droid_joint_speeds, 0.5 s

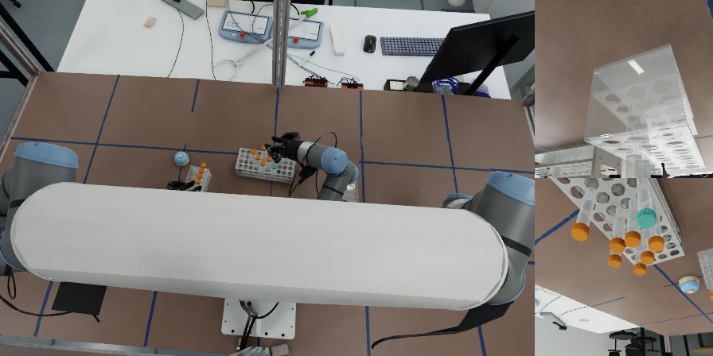R joints 32 -57 99 -37 91 203, 504 1 271, 49 68 -55, -81 58 0, 36. L joints -13 -86 -103 -168 -59 -219, 382 294 106, 68 -45 -58, 55 83 0, 29. Camera -151 -27 1394, 42 3 -91, 7 -100 0

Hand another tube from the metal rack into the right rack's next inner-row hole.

[0.00, 0.00, 0.00, 0.00, 0.00, 0.00, 0.59, -0.36, -0.02, -0.45, 0.94, -0.80, -0.02, 0.67]
